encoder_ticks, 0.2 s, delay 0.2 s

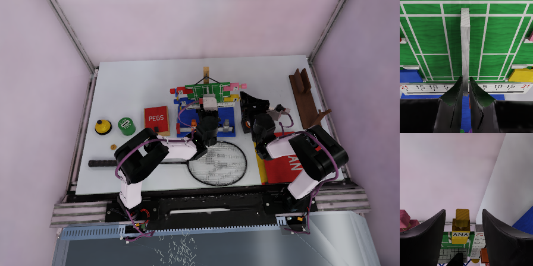R joints 27 95 26 67 27 85, 398 -153 172, 100 0 -2, -2 -9 -100, 47. L joints -56 110 55 54 -52 -7, 379 -11 174, 100 -6 0, -6 -99 10, 6. Camera -184 38 978, 47 -1 -88, -4 -100 -2
2355,3127,2343,2805,2358,3013,47,1416,3303,2674,2663,1455,1971,6

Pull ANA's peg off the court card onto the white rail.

2350,3121,2338,2806,2354,3012,46,1416,3303,2674,2663,1456,1971,0
